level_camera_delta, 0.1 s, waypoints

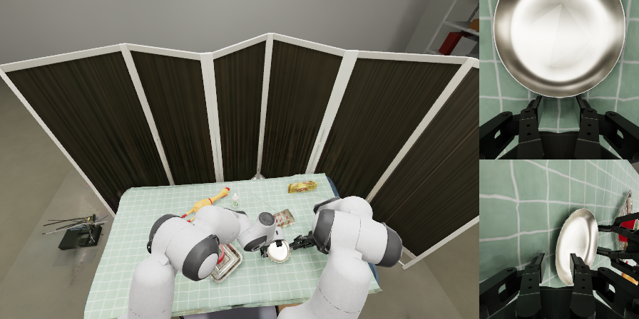R 281 1130 471, -75 66 -8, -66 -75 -6, 32. L 113 1143 457, 1 100 0, 10 0 -100, 40. Camera 1161, 0 71 70, 100 0 0

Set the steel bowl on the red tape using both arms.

R501501502501500500501 L499502499500500500501
